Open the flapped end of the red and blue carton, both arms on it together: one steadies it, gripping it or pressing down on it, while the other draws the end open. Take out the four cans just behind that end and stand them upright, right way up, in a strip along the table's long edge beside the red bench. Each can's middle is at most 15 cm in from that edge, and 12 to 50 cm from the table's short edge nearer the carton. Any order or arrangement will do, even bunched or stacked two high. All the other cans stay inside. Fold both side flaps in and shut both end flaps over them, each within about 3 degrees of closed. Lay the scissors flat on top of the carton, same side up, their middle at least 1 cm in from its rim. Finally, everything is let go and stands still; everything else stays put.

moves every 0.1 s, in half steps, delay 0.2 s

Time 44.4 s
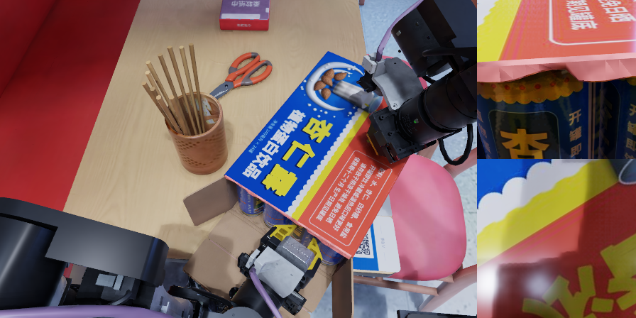C559 R550609322485594532592501540000 L520621290560509579579502439028

R500504500 L482490501500494496500
R500504500 L490488506500494496500
R500504500 L499488510499496494500
R502504499 L507492515
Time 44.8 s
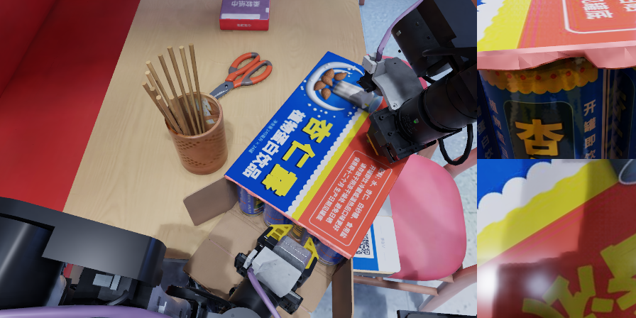C559 R550609322485594532592501540000 L518622291559510580580504441028

R500504500 L513496518
R500504500 L514496515499494498500
R500504500 L514498508499490498500
R500504500 L512500500500484500500
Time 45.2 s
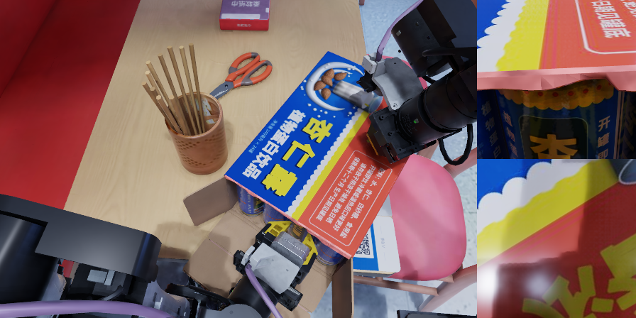C559 R550609322485594532592501540000 L518621292557509581582502442028

R502504499 L508502502500480500500
R500504500 L508502502500478500500
R500504500 L507504503500476500500
R500504500 L500504493500482500500
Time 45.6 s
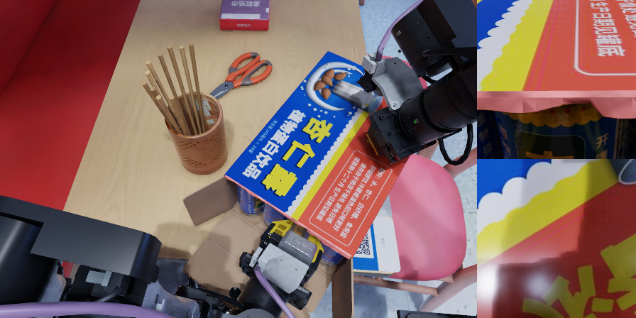C559 R550609322485594532592501540000 L519620292552509585585502447028

R500504500 L493506481499488498500
R500504500 L492506484500494500519
R500504500 L494506490501496502519
R500504500 L497502499501496502511
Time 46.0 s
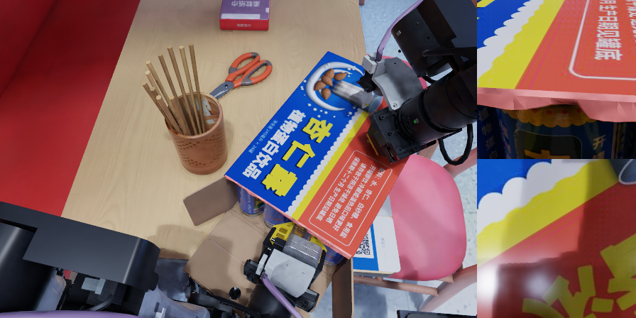C559 R550609322485594532592501540000 L519620291545508589589501455032

R500504500
R500504500
R500504500
R500504500 L503500505500510500500
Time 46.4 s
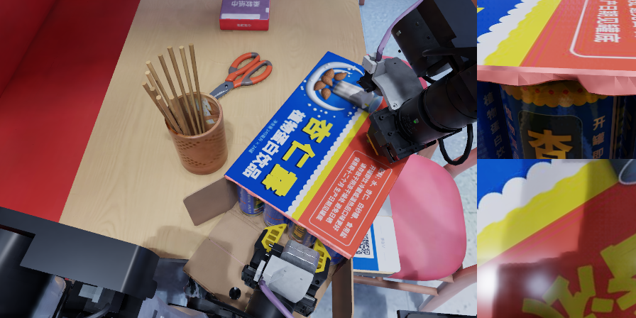C559 R550609322485594532592501540000 L518620290544508590590502456046

R500504500 L504500511500520500500
R502504499 L507502515500530500500
R500504500 L509500518500536500500
R500504500 L517496513501530497500
